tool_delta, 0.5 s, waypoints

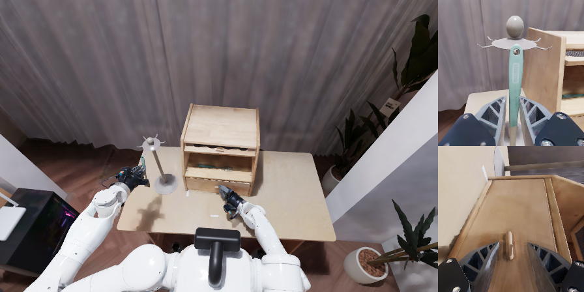R 28 1101 603, -70 17 69, -12 -98 13, 37. L -346 854 572, 24 34 91, 97 -4 -24, 12. Camera 1198, 1 77 64, 100 -2 0

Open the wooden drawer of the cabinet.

R500500518500500500499 L501499510500500500488
